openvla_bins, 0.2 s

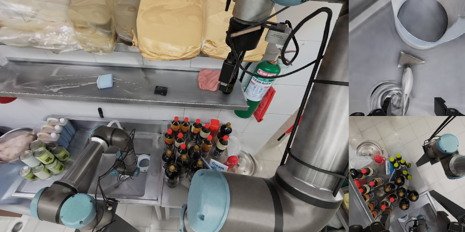R 156 -100 473, -3 65 76, -51 64 -57, 70. L -449 517 1534, -3 66 75, 77 50 -40, 65. Camera 1669, 3 -65 -76

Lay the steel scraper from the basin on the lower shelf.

128 128 128 128 128 128 204 127 147 150 128 129 129 192
